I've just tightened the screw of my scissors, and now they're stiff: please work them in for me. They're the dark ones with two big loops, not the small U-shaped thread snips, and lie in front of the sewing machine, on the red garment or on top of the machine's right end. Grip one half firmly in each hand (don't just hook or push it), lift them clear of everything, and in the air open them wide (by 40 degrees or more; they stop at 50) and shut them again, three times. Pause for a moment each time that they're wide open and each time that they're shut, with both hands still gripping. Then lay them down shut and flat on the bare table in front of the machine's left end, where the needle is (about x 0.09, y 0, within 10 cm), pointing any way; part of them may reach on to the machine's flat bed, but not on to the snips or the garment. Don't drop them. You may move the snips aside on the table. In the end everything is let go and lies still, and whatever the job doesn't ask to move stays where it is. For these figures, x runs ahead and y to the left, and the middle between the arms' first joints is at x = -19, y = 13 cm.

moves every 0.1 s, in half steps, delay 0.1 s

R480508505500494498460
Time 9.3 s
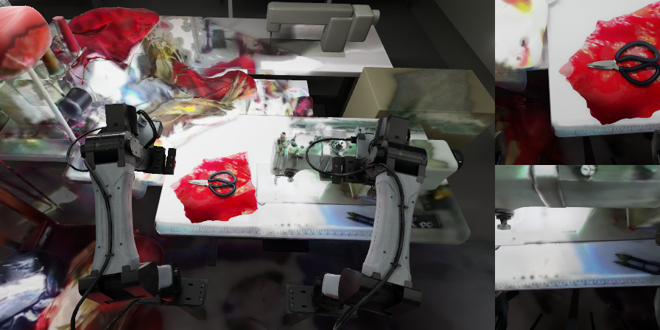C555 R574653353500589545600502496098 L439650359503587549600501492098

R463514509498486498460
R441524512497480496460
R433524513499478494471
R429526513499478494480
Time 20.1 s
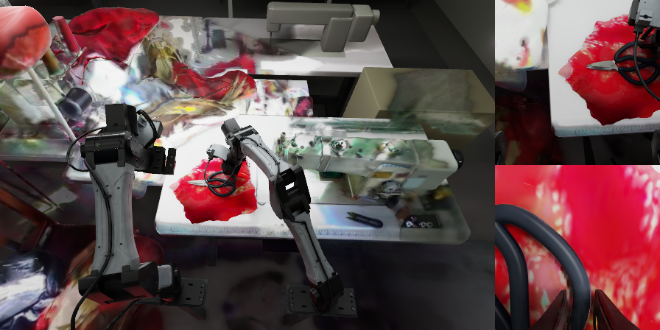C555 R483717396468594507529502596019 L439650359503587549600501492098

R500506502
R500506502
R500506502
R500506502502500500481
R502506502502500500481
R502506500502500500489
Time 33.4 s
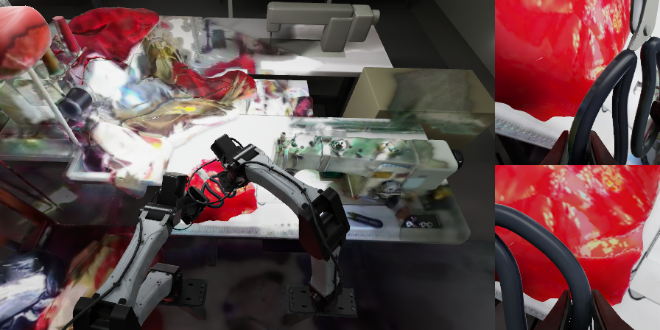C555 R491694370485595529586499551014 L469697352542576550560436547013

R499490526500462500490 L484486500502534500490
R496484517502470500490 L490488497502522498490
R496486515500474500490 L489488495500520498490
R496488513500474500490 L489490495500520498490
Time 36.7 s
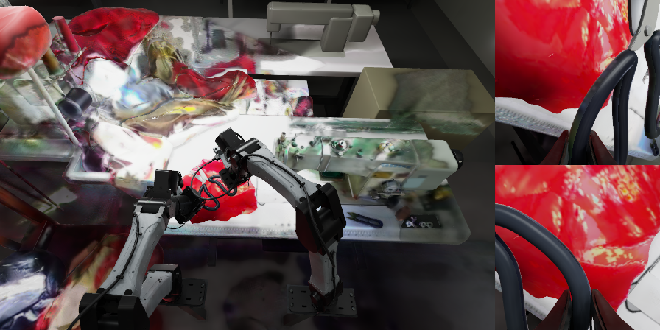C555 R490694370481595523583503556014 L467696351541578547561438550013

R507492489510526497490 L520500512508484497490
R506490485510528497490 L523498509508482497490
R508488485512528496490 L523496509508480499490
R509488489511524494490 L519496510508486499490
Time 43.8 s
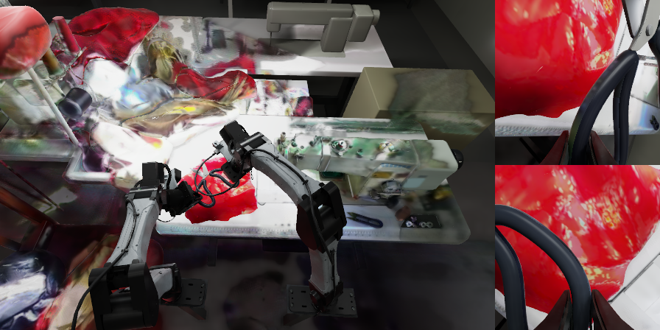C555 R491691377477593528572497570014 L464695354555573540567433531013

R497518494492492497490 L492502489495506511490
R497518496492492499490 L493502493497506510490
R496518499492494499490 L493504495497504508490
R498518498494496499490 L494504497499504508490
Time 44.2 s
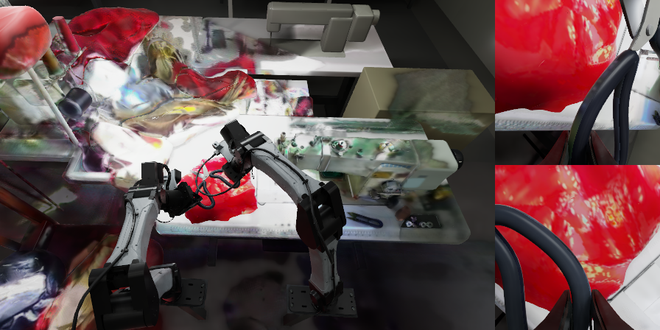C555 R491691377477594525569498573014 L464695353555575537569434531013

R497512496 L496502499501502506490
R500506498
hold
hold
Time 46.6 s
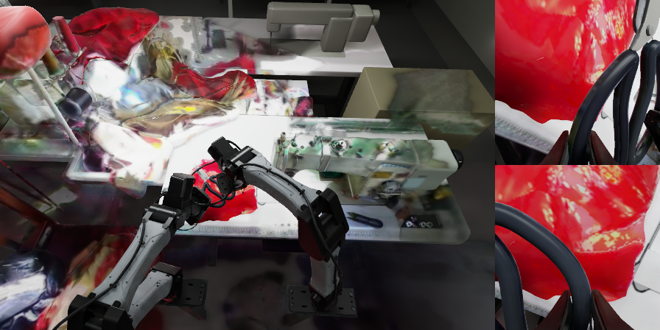C555 R490693367489595531591498541014 L471696352534577555555437554013

hold
hold
hold
hold
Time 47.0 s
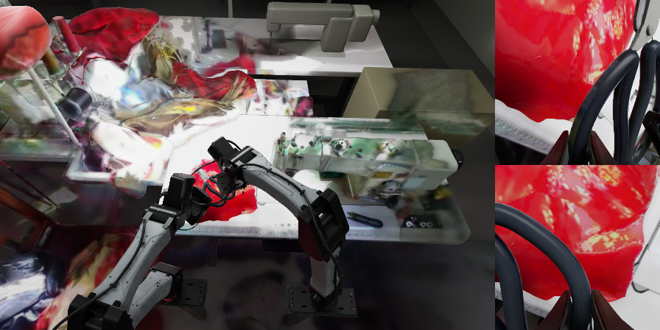C555 R490693367489594531591497541014 L472696353534576555553436555013

hold
R500500498500500500490 L498500498
L498500498500502502533
L498500500500502502533
L498502498501502504525
R504500503 L493508493497500506500
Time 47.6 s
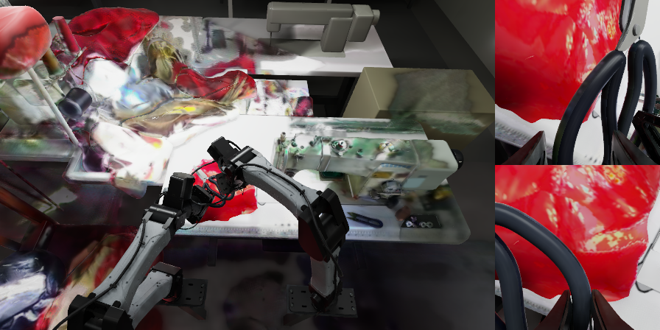C555 R489693366487595530591499542014 L473694354536574557552434554045

R506500503 L493510491495500507500
R506500503 L493510491495500507500
R506500503 L493510491495500505500
R506500503 L495508493497500504500
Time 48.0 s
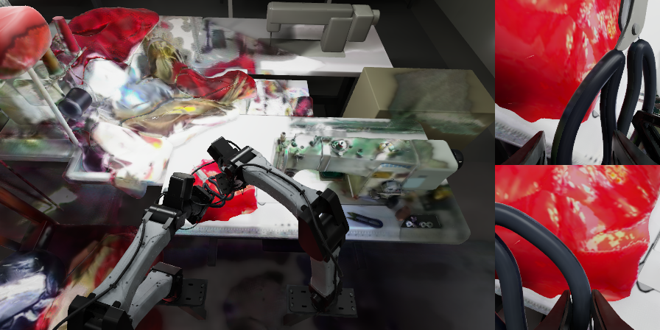C555 R489693366487595530591499542014 L472695353536575556552434554045

R504500503 L490492487
R504500503 L485478480
R519508491500510498490 L476458473
R532518480498520498490 L472442471
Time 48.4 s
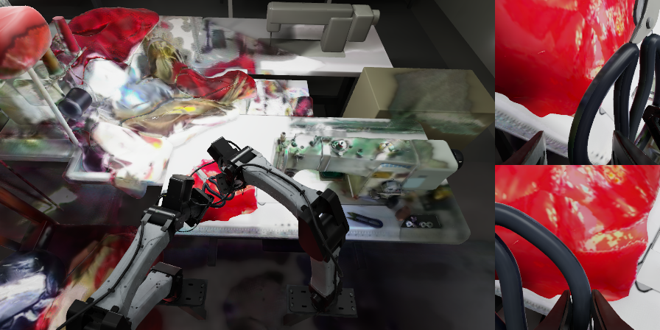C555 R490693366488595530591498541014 L471694350534576555554436555045

R548526467498532498490 L459442483
R554530465498540500490 L452452490
R554532463498544500490 L446470505496506499500
R554532465498546502490 L449476515496510499500
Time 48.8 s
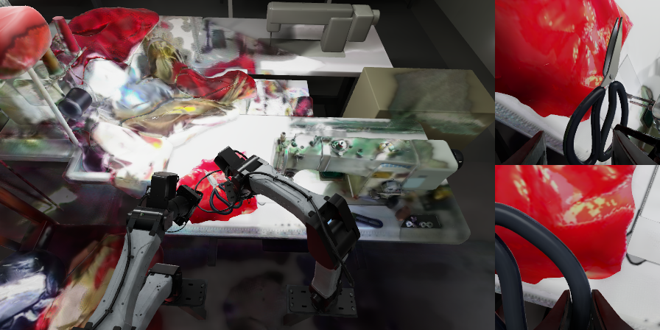C555 R500699358496596528597497525014 L461684349531575559551435556045

R552534465498548502490 L458482520498514498500
R554536465498548502490 L465482523499514496500
R556536464498550500490 L484482514501514496500
R558536464498550498490 L499482508503512496500
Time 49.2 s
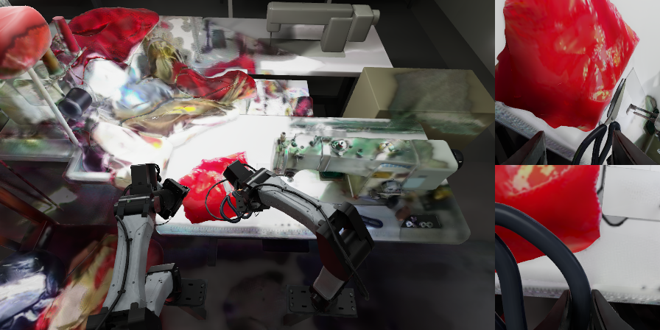C555 R509704351502596526600497503014 L452684353531578555552438559045

R560538466498550498490 L508484503505510495500
R560542466496550499490 L508488503503508496500
R562544466494548497490 L506488503503506496500
R562546468491548495490 L506488503503504496500
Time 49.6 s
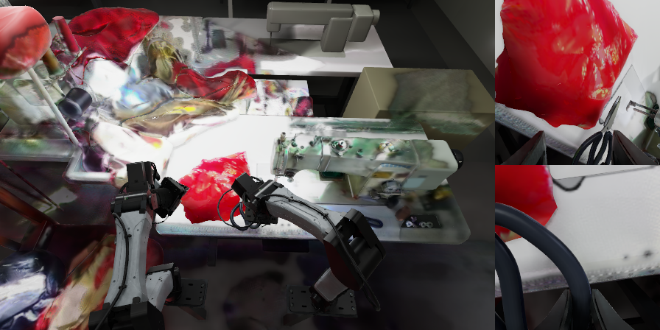C555 R518710343508597522598496481014 L453683352533577554554437556045

R567544471491550495490 L505490505
R569542475491552493490 L501494504
R569528485495554495490 L499496504
R566518495499554494490
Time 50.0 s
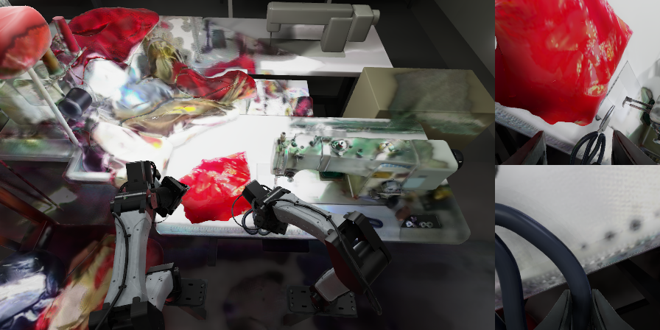C555 R528717339514598516590494457014 L454682353535576554554436555045

R563508506503554494490
R564504510503554492490
R562508514503550492490
R560512512503546490490
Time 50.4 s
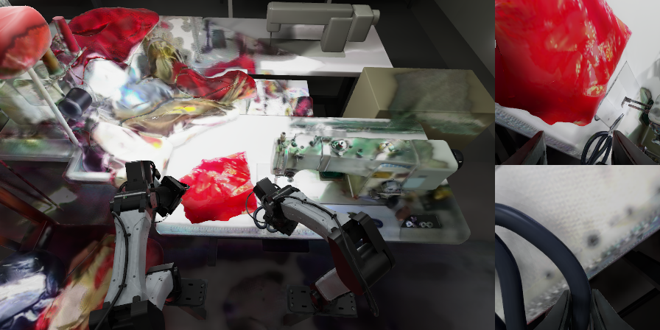C555 R536717342518597514575496434014 L454682353535576555554436555045

R552514509501538490490
R539522505499526490490
R531528502497518490490
R526532499495512491490
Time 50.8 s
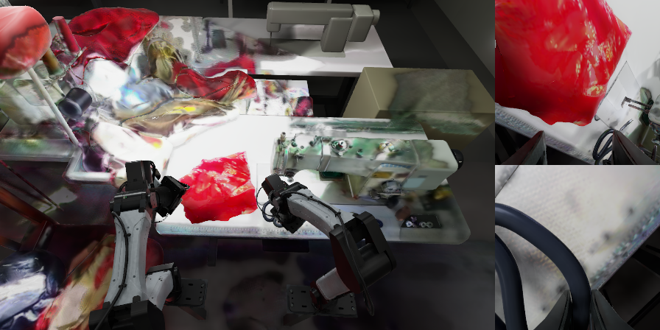C555 R540718344520597514564498423014 L454682353535576555554436555045

R524534499494510489490
R522532499495508491490
R522530499495508491490
R524530499495508491490
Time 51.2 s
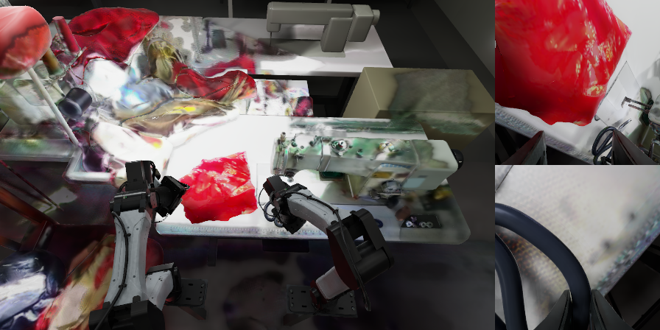C555 R541720345520597514561499421014 L454682353535576555554436555045

R522526497492506489490
R520522495492504489490
R517518494492502489490
R517514492493502491490
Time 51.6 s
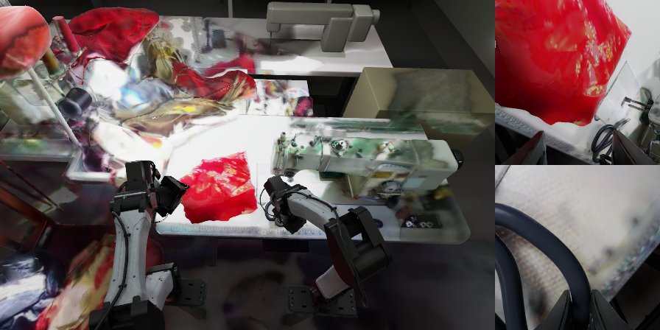C555 R542722345521597514560499420014 L454682353535576555554436555045

R517514492492502489490
R519514489491502489490
R517512490491502491490
R513506492493500495490
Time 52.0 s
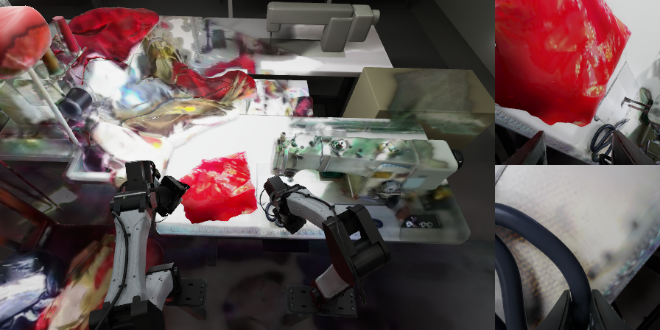C555 R543723345523596512559496419014 L454682353535576555554436555045

R507502495
R503500496
hold
hold
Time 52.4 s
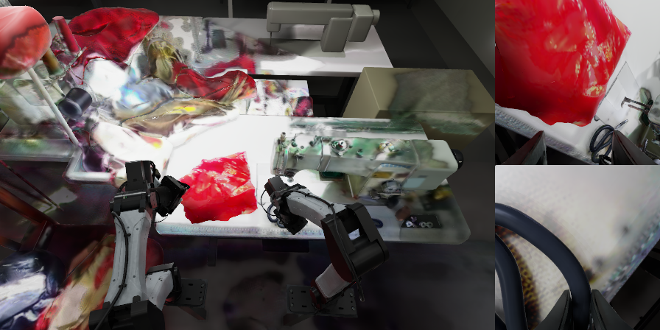C555 R544724345525596511558494419014 L454682353535576555554436555045

hold
hold
hold
R498502500
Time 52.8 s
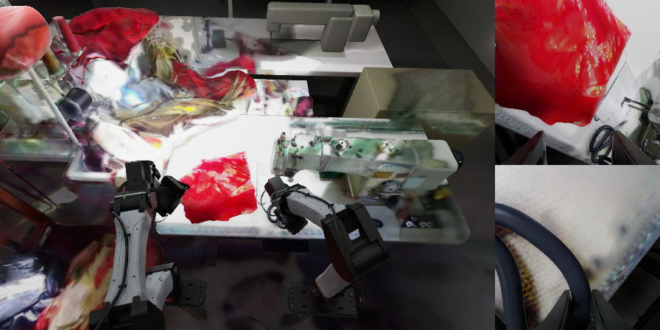C555 R544724344525596511559494419014 L454682353535576555554436555045

R498504500
R498504500500500500514
R498504500500500500511
R498504500500500500510
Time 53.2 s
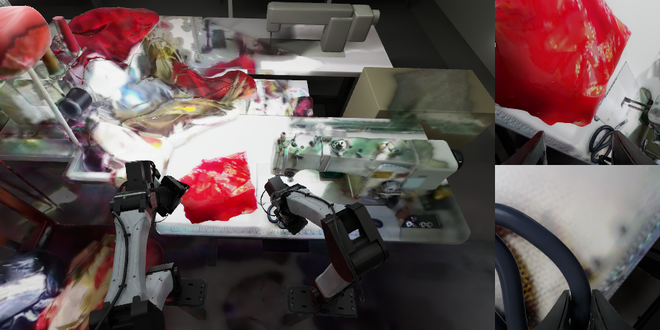C555 R544724344525596511559494419025 L454682353535576555554436555045

R498504500
R498504500
R498504500
R498492500
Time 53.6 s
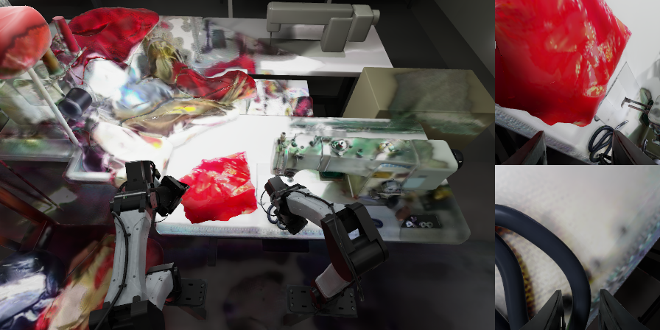C555 R544724345525596511559494419025 L454682353535576555554436555045

R500480500
R499454496
R497428496
R491408491
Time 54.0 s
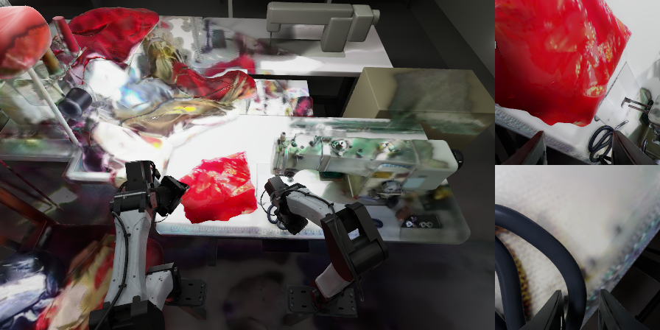C555 R544721344526596510559492420025 L454682353535576555554436555045

R491402481
R492408469500502500535
R495412460498502498535
R497416462496504499519
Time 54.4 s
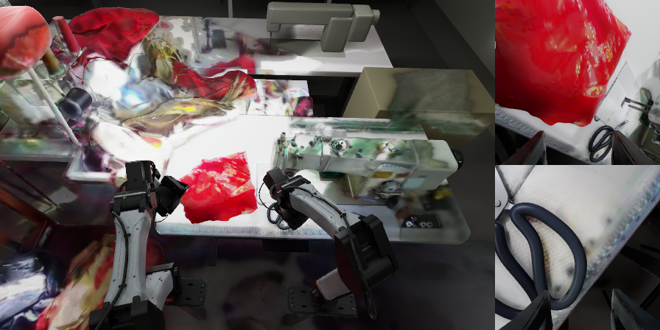C555 R542708343524596513560495420059 L454682353535576555554436555045

R499418464
R502440471
R505462475
R506480481
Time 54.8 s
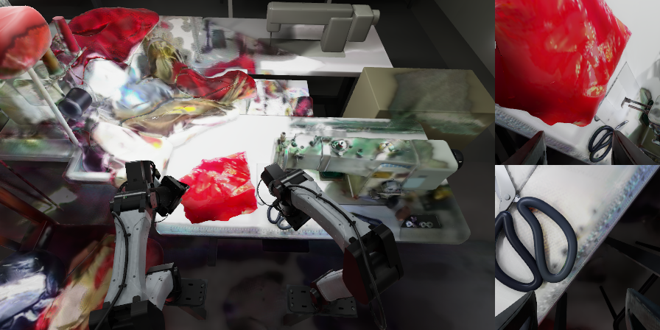C555 R541699340525596511559494420060 L454682353535576555554436555045

R502484488
R499484492
R499484494
R498486498
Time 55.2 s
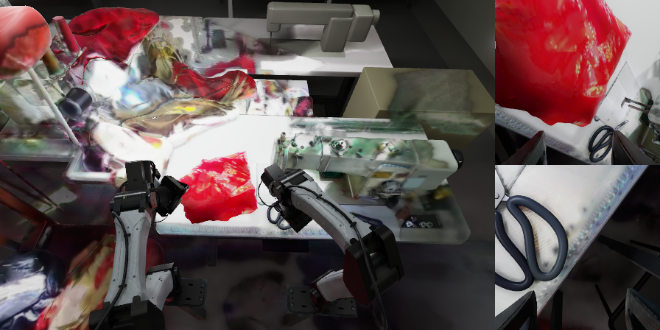C555 R542699339526596509559492419060 L454682353535576555554436555045

R498490500
R498496500
hold
hold
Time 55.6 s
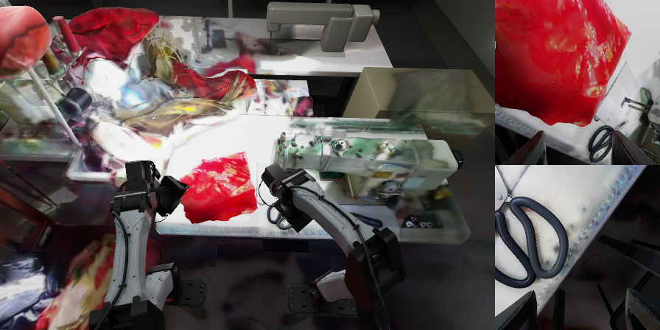C555 R542697339525596510558493419060 L454682353535576555554436555045

hold
hold
hold
hold
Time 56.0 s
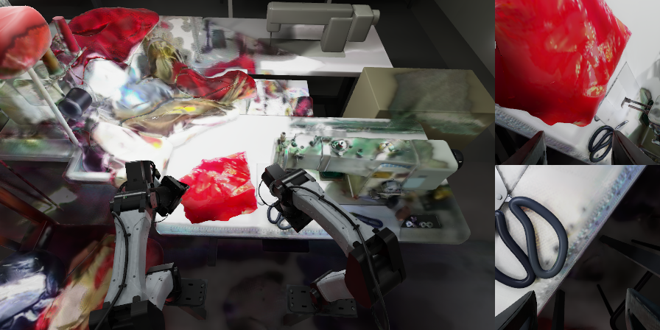C555 R542697339525596510558493419060 L454682353535576555554436555045

hold
hold
hold
hold
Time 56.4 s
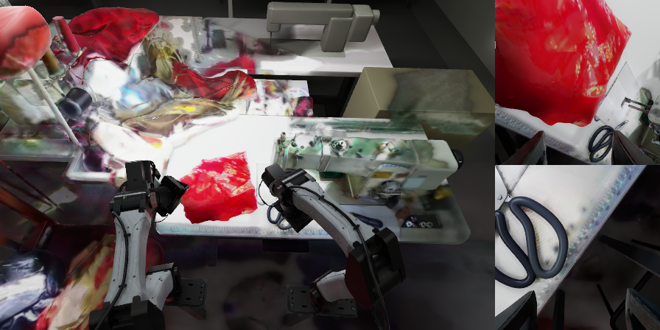C555 R542697339525596510558493419060 L454682353535576555554436555045

hold
hold
hold
hold
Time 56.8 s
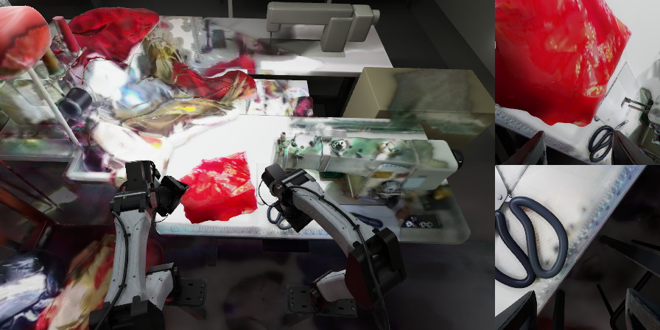C555 R542697339525596510558493419060 L454682353535576555554436555045

done
